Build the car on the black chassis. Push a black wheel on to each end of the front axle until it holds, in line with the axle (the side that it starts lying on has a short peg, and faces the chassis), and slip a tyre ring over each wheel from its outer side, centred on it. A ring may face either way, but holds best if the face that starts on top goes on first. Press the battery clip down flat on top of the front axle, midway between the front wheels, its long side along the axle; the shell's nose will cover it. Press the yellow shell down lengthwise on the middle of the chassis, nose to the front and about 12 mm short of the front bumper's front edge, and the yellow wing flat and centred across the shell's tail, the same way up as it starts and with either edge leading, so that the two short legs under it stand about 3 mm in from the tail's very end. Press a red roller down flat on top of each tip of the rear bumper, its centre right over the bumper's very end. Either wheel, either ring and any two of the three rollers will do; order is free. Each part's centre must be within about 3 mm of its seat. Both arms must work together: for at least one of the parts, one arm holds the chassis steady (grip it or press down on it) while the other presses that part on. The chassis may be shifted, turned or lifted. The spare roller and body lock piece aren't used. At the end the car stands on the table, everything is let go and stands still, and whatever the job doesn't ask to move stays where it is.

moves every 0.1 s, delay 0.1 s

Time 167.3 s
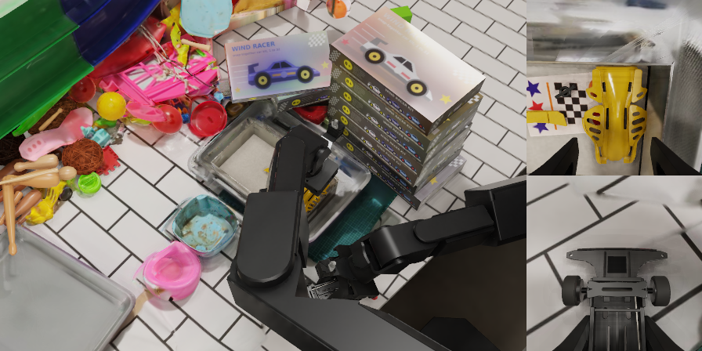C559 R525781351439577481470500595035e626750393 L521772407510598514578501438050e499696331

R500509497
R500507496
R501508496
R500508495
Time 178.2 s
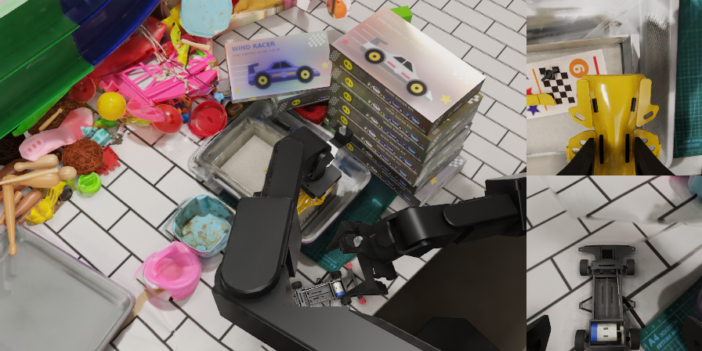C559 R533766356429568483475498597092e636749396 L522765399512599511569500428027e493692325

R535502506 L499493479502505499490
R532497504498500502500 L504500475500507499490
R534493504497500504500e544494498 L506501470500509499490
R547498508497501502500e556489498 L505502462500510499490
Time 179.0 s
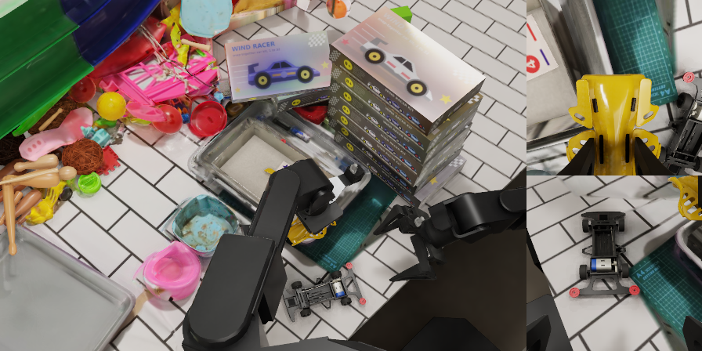C559 R554763363422561483477498597092e664743399 L523761379514598511552502415027e484691308

R537501507498501500500 L501506457499509500490
R529497503 L504506459499510500490
R525496501498500501500 L507505461499511499490
R521498500 L506512467499509499490e496513477
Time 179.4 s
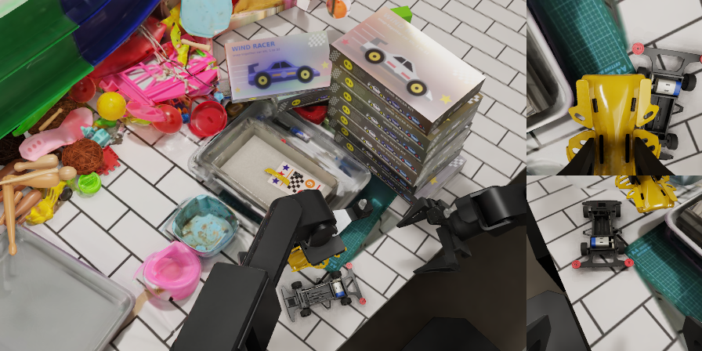C559 R565762367420558483478498598092e677736400 L524762364515599508539502408027e480692299

R517501499 L503517474499507499490e498517481
R512499498498500500500 L505518480499505498490
R511499497 L501510489500504499490
R510501497 L500508495
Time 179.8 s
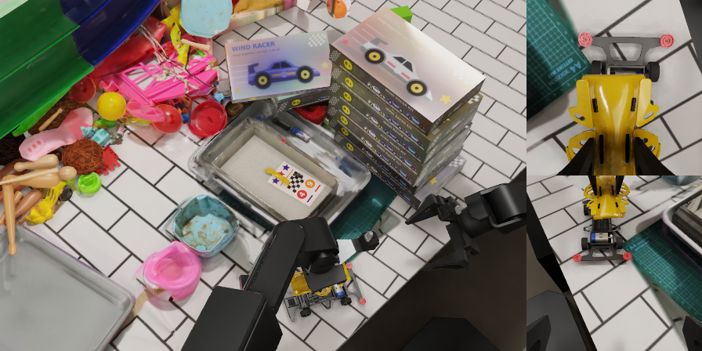C559 R569762368420557483478498598092e681733400 L526768355516599505529500404027e479696293

R507500496 L498511497501501500490
R507500496 L499512497
R507500496 L499510497500500499490
R505501498 L497509499
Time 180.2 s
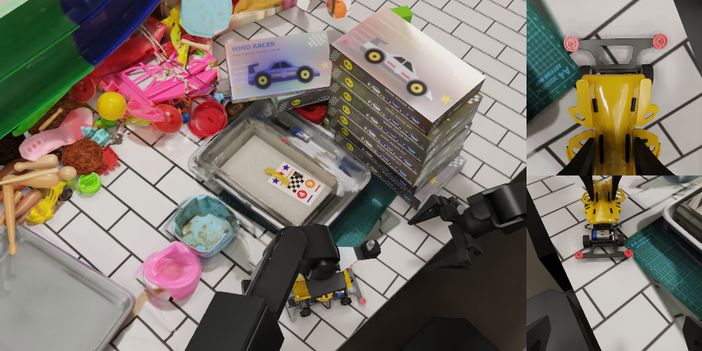C559 R570762367420557483478499598092e682732400 L527772353516599506525501403027e480698292

R502500499 L496507500499499500490
L496508500
L497508501
L498509500
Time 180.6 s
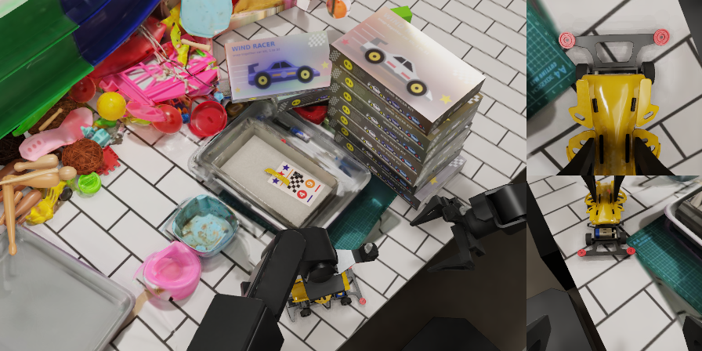C559 R570762367420557482478500598092e683732400 L525774353516599505525501403027e480699292

L499507499
L499504500
L499503501
L499503501
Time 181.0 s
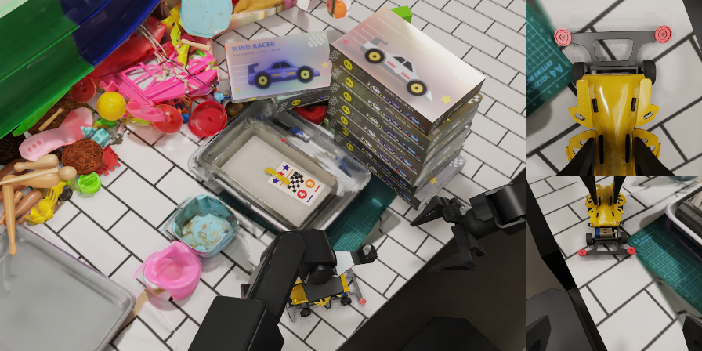C559 R571762367420557482478500598092e683732400 L526775353516599505525501403027e480700292

L499503501
L499502501
hold
hold
hold
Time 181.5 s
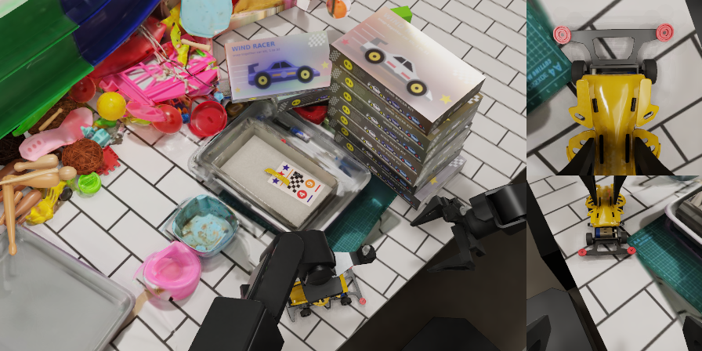C559 R571762367420557482478500598092e683732400 L525776353516599505526500403027e480701292

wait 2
L502504500
L503508500
L503510499
L502509499
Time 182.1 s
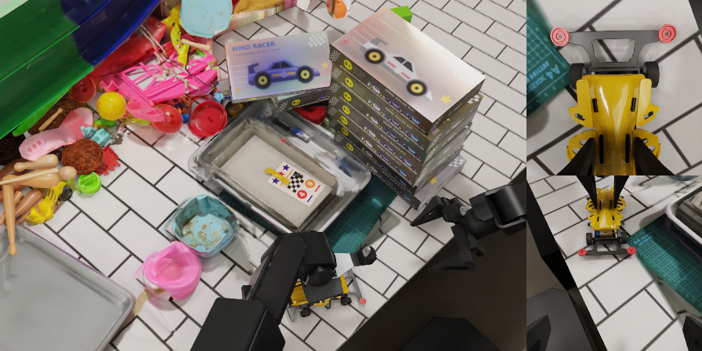C559 R571762367420557482478500598092e683732400 L526777353516599505526501403027e480702292

L500507500
L500506500
L500507501
L500507500
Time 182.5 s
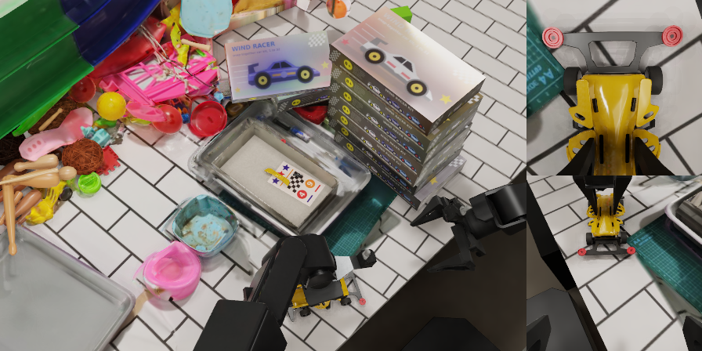C559 R571762367420557482478500598092e683732400 L526780353516599505526501403027e481703292

L500505500
L500503499
L500503499
L500503499
L500503499
L500503499
L500503499
L500503499
L500503499
L500503499
L500503499
L500503500
L500503500
L500501500500500500520
L500500500500500500520
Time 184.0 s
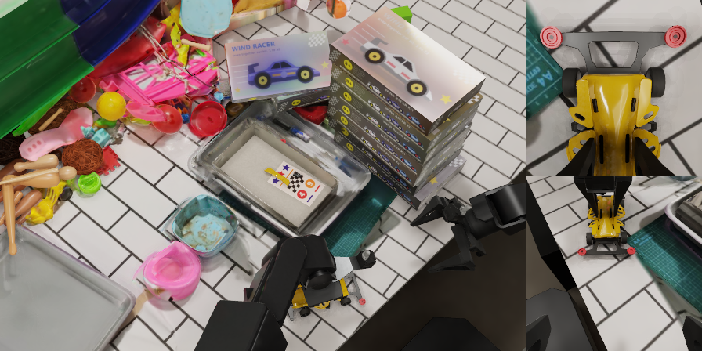C559 R571762367420557482478500598092e683732400 L526781353516599505525501403027e481704292

L500500499500499500518
hold
L501498499
L501498499
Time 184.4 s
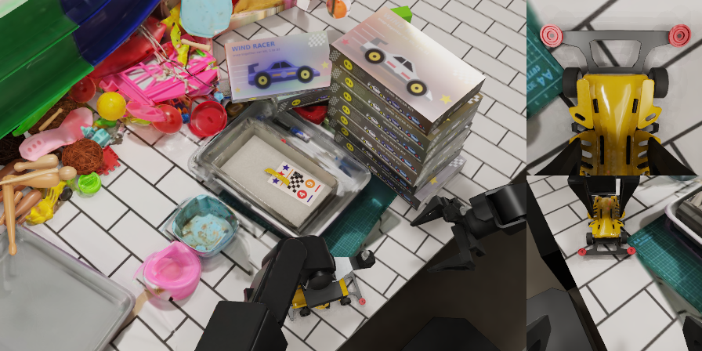C559 R571762367420557482478500598092e683732400 L526782353516599505526501404045e481704292

L501498499
L500498499
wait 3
L501497500
L500495500
L499491501
L498489501
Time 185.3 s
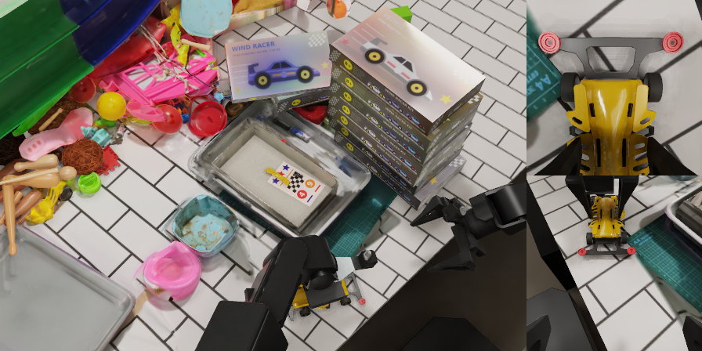C559 R571762367420557482478500598092e683732400 L528781352518598504526500403045e481704292

L496484502
L494478503
L492472505502497502500
L492468506502494502500
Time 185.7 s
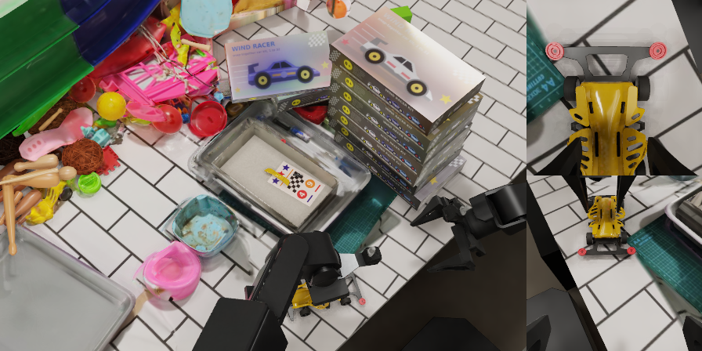C559 R571762367420557482478500598092e683732400 L528776352518598504527499404045e481702292

L490471511503488502483
L489474515505483501483
L489481519505481500490
L488485522504481501500
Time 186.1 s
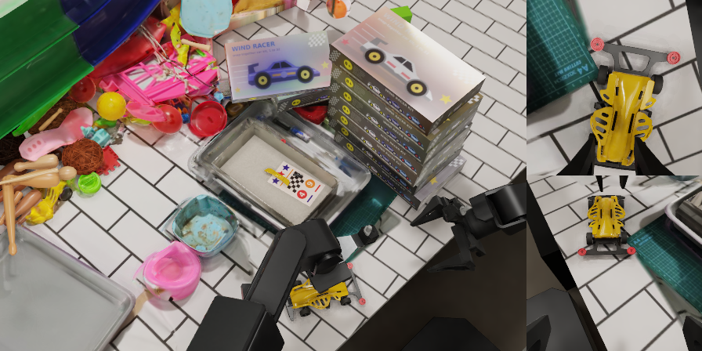C559 R571762367420557482478500598092e683732400 L526767357517598510545502411027e479698290

L489492525504481501500
L491496526504481500500
L493499526503481499500
L495503525503482498500
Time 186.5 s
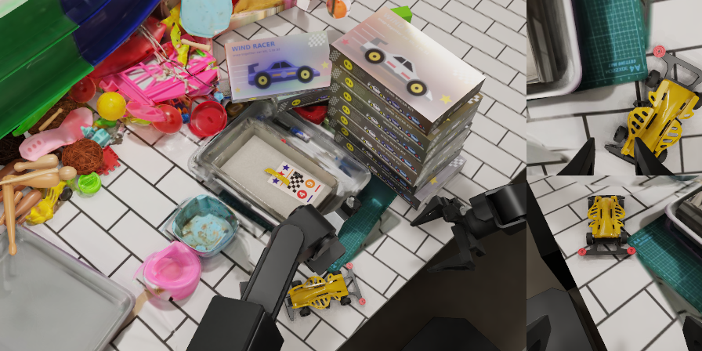C559 R571762367420557482478500598092e683732400 L521763366511597520569507428027e479698290

L494503525503481499500
L492502526503481499500
L493502526503481499500
L492503526502481500500
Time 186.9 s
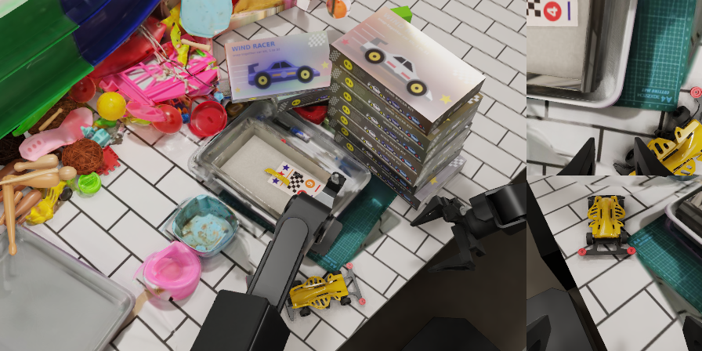C559 R571762367420557482478500598092e683732400 L519763377506596527588508453027e481703294

L493503526503481500500
L493503527503481499500
L493503525503481499500
L491503525503481500500
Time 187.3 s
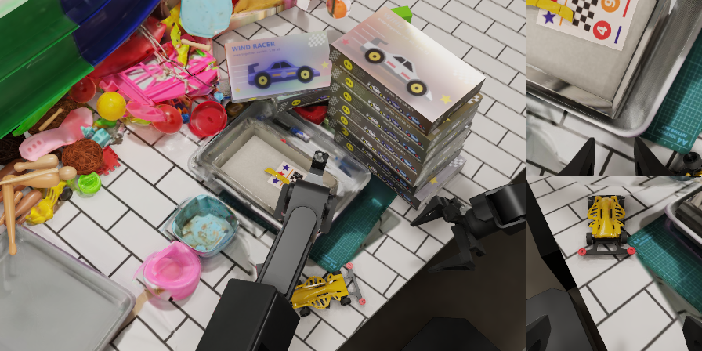C559 R571762367420557482478500598092e683732400 L515763386499595532598508480027e485708300

L493503525502481499500
L493503526502481499500
L492503527503481500500
L491504526503481500500
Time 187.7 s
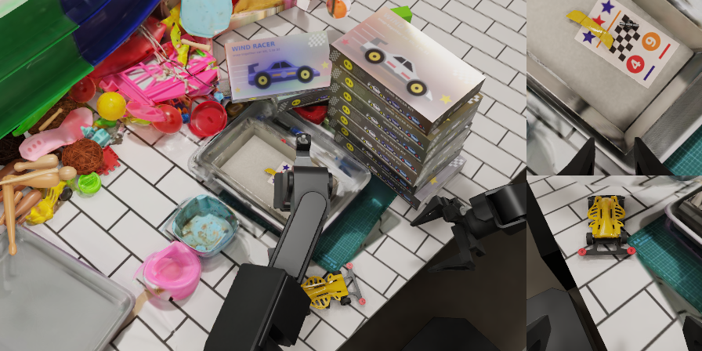C559 R571762367420557482478500598092e683732400 L513763395492594534600508504027e489711306

L492504525502480499500e514503525
L492504525502480499500e516502526
L492502526502481500500
L490500527503481501500
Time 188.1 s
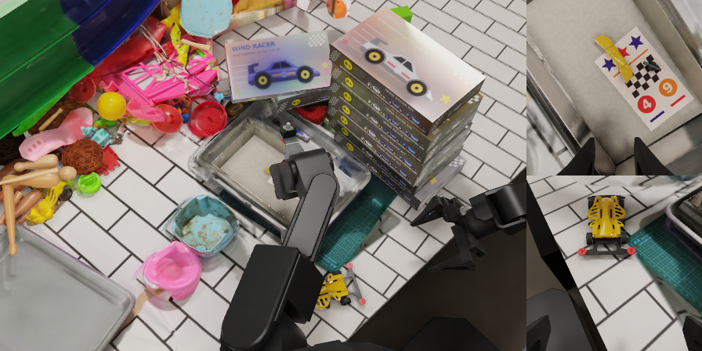C559 R571762367420557482478500598092e683732400 L510765403484593534595505532027e495714316

L489499528503480500500
L488500527503480500500
L488504525503480501500
L489506521502482500500
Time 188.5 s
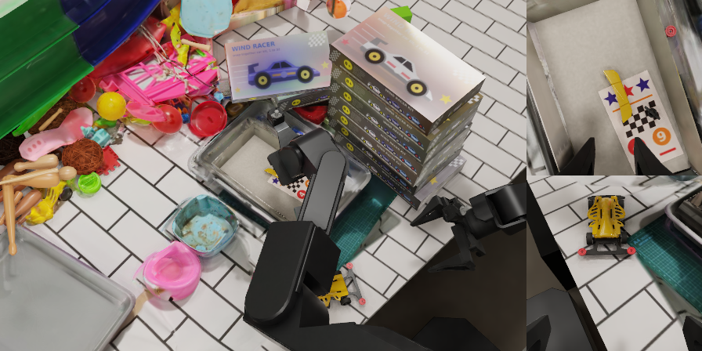C559 R571762367420557482478500598092e683732400 L507766414475591532581502559027e503715327

L491506515501487500500
L492508508501490500500
L493510505500492500500
L497513503500493500500
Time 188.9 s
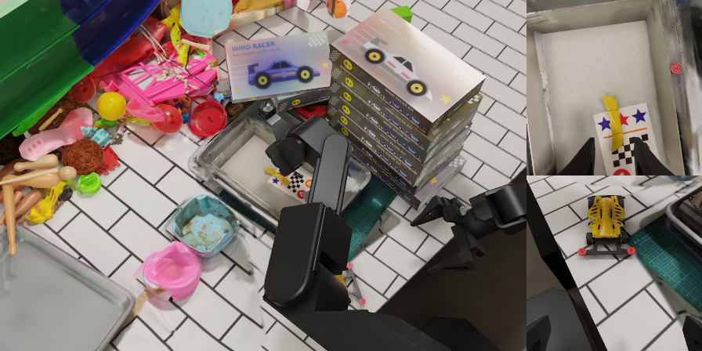C559 R571762367420557482478500598092e683732400 L504767419470590531572500570027e509716333

L499513502500494500500
L501512501499496499500
L499510500499497499500
L499510500
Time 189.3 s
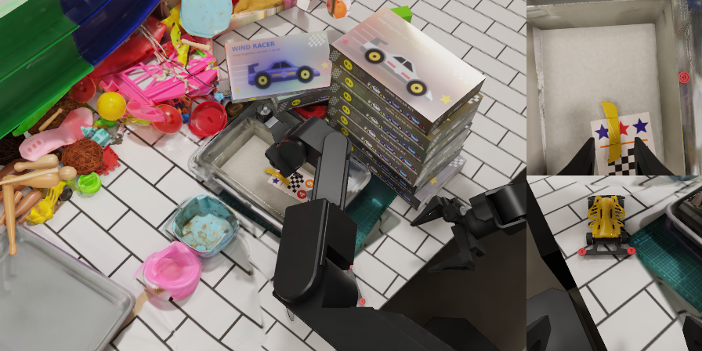C559 R571762367420557482478500598092e683732400 L504770420468590529568500573027e512717334

L501511499
L502509499
L502506500
L502503501
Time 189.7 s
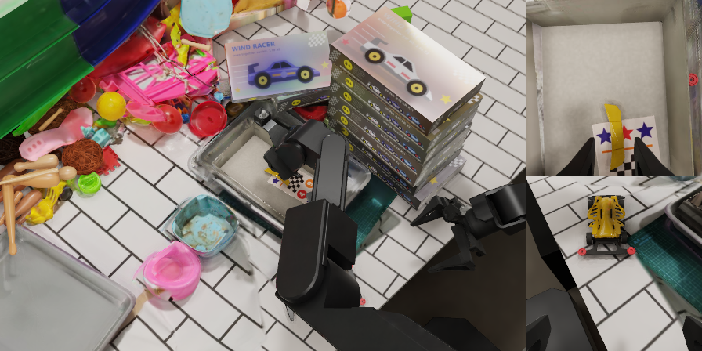C559 R571762367420557482478500598092e683732400 L504773420468590529567500574027e513718334

L502502500
L502502500
L502502500
L501502500
L501502500
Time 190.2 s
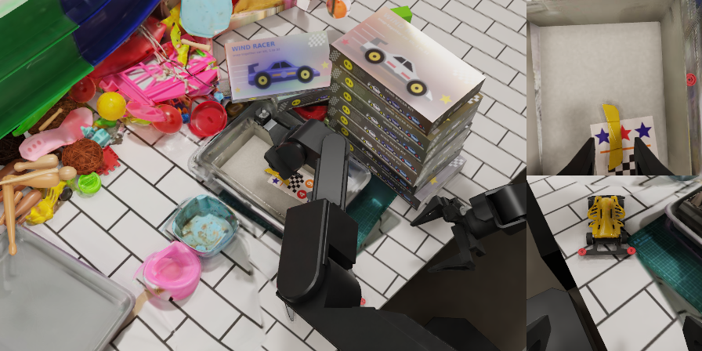C559 R571762367420557482478500598092e683732400 L504773420468590529567500574027e513718335

hold
hold
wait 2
L501504499
L501508499
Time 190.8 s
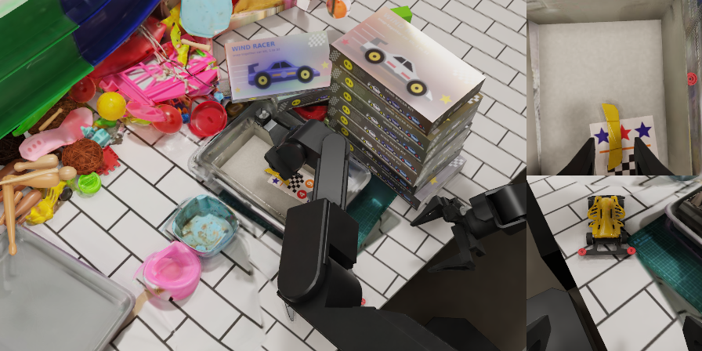C559 R571762367420557482478500598092e683732400 L504773420468590529567500574027e514719335

L502515499
L502517499
L501516498
L500508499
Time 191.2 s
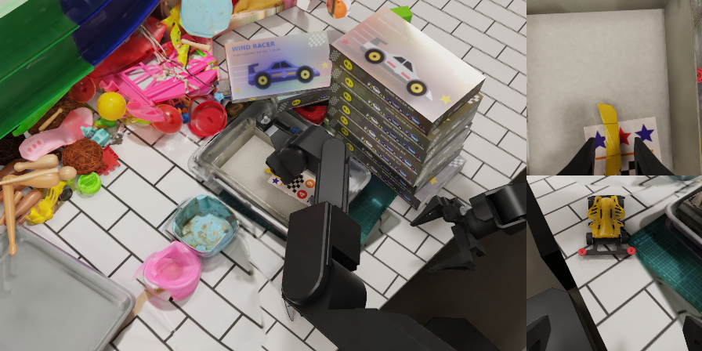C559 R571762367420557482478500598092e683732400 L505779420469591529568500574027e515721335

L499506499
L499505501
L500508500
L500509499
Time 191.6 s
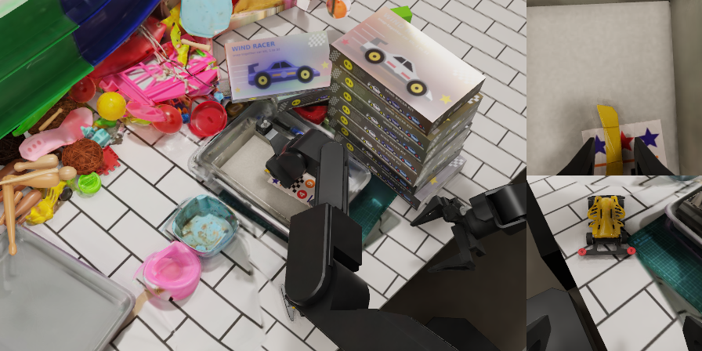C559 R571762367420557482478500598092e683732400 L505781420469590529567500574027e516722335

L499508499
L499508500
L500505500
L500502499
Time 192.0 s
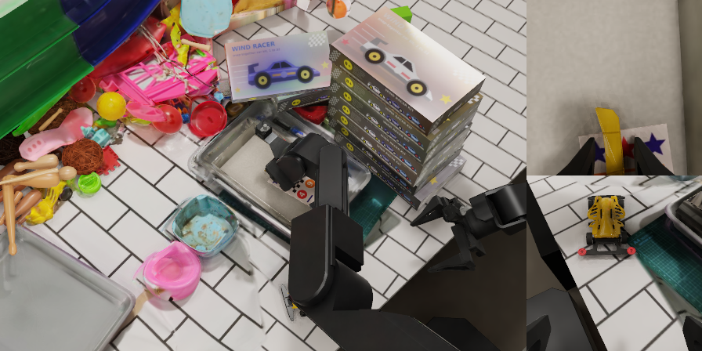C559 R571762367420557482478500598092e683732400 L505784420469590529567500574027e517723335

hold
hold
hold
L500501499500500500473
L500501500500500500473
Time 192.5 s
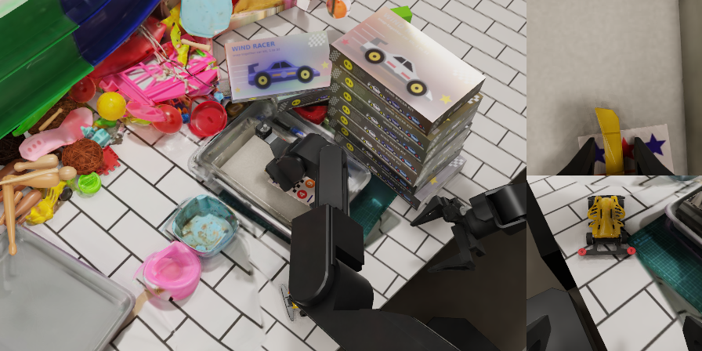C559 R571762367420557482478500598092e683732400 L505784420469590529567500574021e518723335

L500501499500500500486
L500501499500500500488
L500501499500500500488
L500501499500500500488
hold
L499501499
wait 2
L500500500
L499498501
L498496501
L498494502
L498490503
